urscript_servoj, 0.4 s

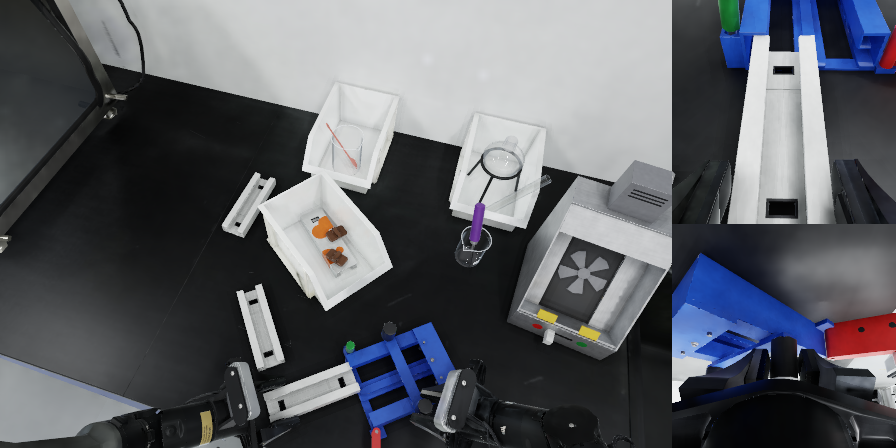R joints 6 109 -60 60 54 -116, 335 -102 67, 8 71 -70, -99 10 0, 22. L joints -14 100 -20 48 -47 -16, 283 110 36, 53 -67 -52, -79 -61 -1, 47. Camera 171 -8 790, 51 16 -84, 30 -95 1
servoj([0.1098, 1.8989, -1.0533, 1.0474, 0.9352, -2.0230]) # right
rq_move(198) # right
servoj([-0.2369, 1.7495, -0.3546, 0.8408, -0.8137, -0.2775]) # left
rq_move(132) # left

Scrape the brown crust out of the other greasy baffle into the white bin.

rq_move(255) # right
servoj([-0.2346, 1.7555, -0.3559, 0.8400, -0.8043, -0.2783]) # left
rq_move(246) # left
